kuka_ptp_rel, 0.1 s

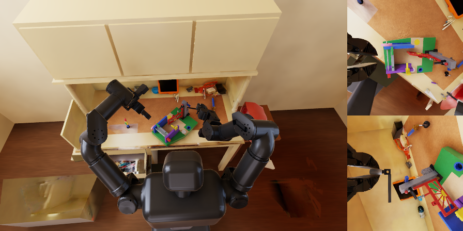R joints 20 -164 -14 -141 -1 48 8, 548 -159 278, 89 11 -44, 3 95 31, 12. L joints 37 149 40 -83 103 59 -48, 491 177 266, -1 -42 -91, -73 -61 30, 16. Camera -165 36 1249, 55 -2 -83, -5 -100 -1

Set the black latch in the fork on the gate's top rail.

R: PTP_REL {A1 2.82, A2 -3.17, A3 0.20, A4 1.91, A5 3.90, A6 2.06, A7 -1.45}
R: GRIP(0.0)
L: GRIP(17.4)
